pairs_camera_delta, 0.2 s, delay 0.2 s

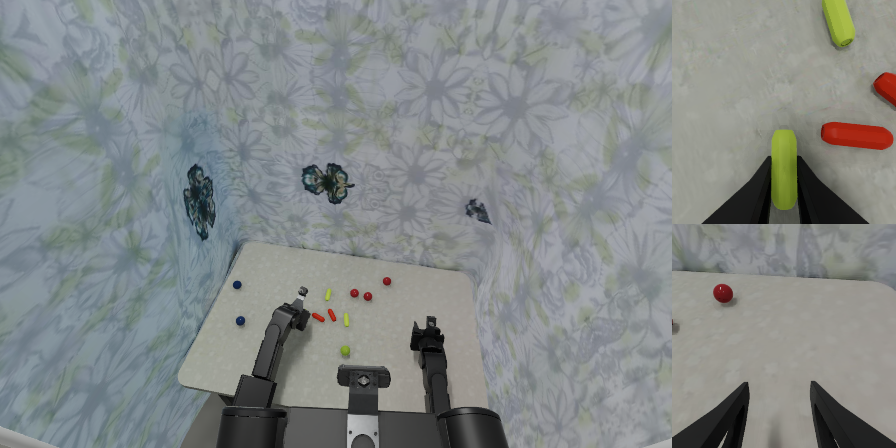R 298 350 1174, 4 -40 92, 100 4 -2, 44. L -126 336 1244, 22 21 95, 91 31 -28, 17. Camera 1162, 1 -68 -73

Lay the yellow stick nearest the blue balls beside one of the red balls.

R: position x=+0 y=+0 z=+0 rotation rx=+0.0 ry=+0.1 rz=+0.0 grip=+1 | L: position x=+63 y=-38 z=-35 rotation rx=+2.1 ry=+1.9 rz=+0.5 grip=-7
